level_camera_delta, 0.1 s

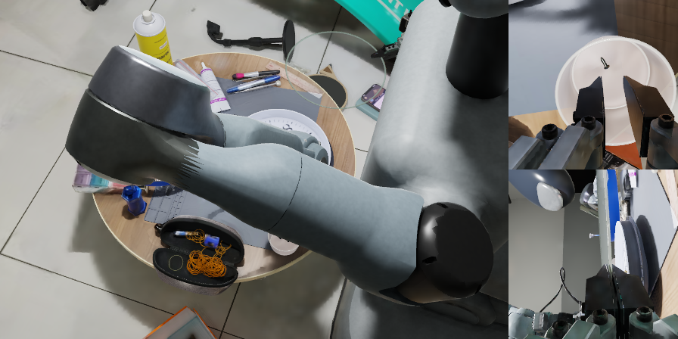R 270 928 824, -94 0 -35, 0 100 0, 2. L 61 993 415, 0 100 0, 93 0 -38, 15. Camera 1016, 0 87 50, 100 0 0

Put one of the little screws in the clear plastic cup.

R500500500500500500498 L500494500
